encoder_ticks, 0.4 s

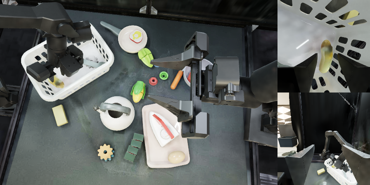R joints 8 76 52 31 0 1, -1 -30 391, 0 99 13, 100 0 -1, 61. L joints 29 103 64 -78 10 72, 98 298 56, -41 25 -88, -74 47 48, 44. Camera -115 -6 712, 27 1 -96, 10 -100 2
2142,2914,2644,2405,2048,2054,61,2380,3218,2780,1155,2164,2870,44

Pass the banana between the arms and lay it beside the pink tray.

2142,2914,2644,2405,2048,2054,61,2367,3219,2741,1191,2163,2728,45
